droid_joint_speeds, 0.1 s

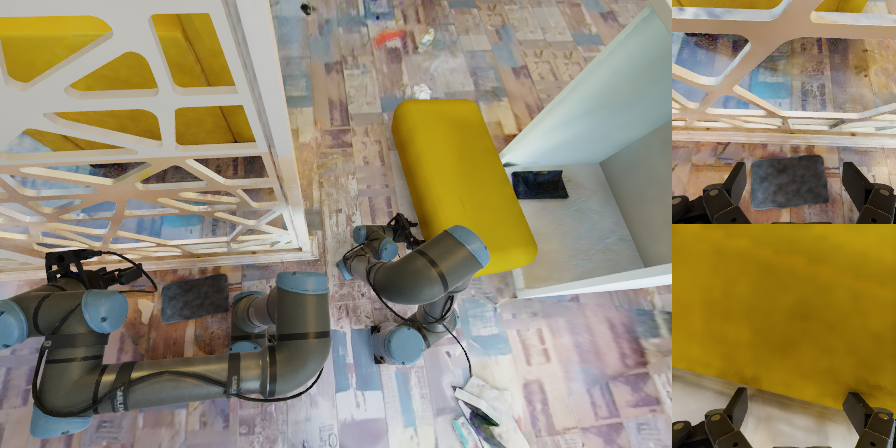R joints -63 -111 -136 -65 31 119, 420 -442 38, 7 -93 -36, -94 -18 28, 87. L joints -1 -61 -102 -106 62 86, 267 517 427, 50 -1 -87, 3 -100 3, 87. Camera 71 -1 1217, 33 -6 -94, -9 -100 4

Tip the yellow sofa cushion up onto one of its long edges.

[0.10, 0.01, 0.14, -0.27, 0.18, 0.35, 0.00, 0.00, 0.00, 0.00, 0.00, 0.00, 0.00, 0.00]
